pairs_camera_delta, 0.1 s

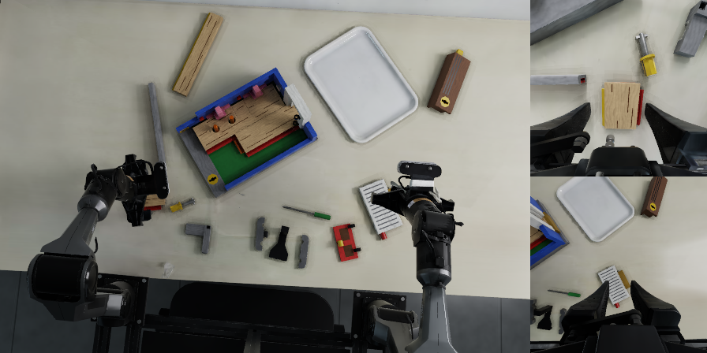R 301 32 1165, 3 -27 96, 100 9 0, 37. L -288 40 1298, 13 11 99, 13 98 -13, 92. Camera 1315, 0 -14 -99

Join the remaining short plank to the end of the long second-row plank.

R: position x=+0 y=+0 z=+0 rotation rx=+0.1 ry=-0.1 rz=+0.1 grip=+1 | L: position x=+0 y=+3 z=+4 rotation rx=-0.6 ry=+0.1 rz=+0.8 grip=+1
